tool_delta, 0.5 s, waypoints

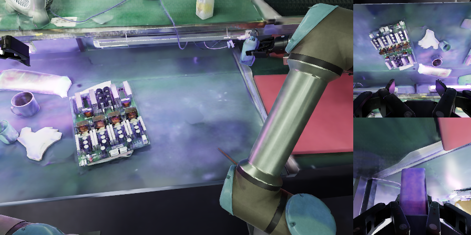R 335 700 917, -79 47 39, -46 -5 -89, 54. L -392 377 446, -3 87 49, -100 1 -7, 87. Camera 807, 0 80 60, 100 0 0

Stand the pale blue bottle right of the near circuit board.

R527575457511499506460
